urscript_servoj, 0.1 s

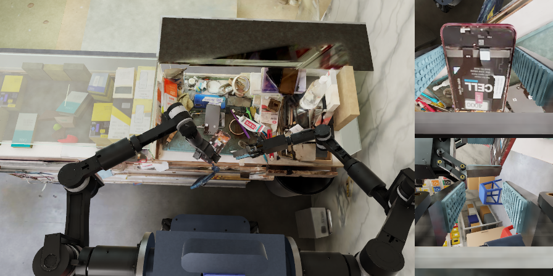R joints -31 49 -61 156 73 -26, 397 -93 164, -23 92 -32, 7 -31 -95, 41. L joints 9 80 -67 92 -75 -22, 414 29 101, 2 -21 -98, 58 80 -15, 71. Camera 79 39 1330, 32 0 -95, 3 -100 1
servoj([-0.5466, 0.8543, -1.0696, 2.7262, 1.2768, -0.4455]) # right
rq_move(132) # right
servoj([0.1525, 1.3925, -1.1779, 1.6042, -1.3032, -0.3767]) # left
rq_move(41) # left

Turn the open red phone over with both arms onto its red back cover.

rq_move(129) # right
servoj([0.1406, 1.2942, -1.3698, 1.6229, -1.2626, -0.7480]) # left
rq_move(59) # left
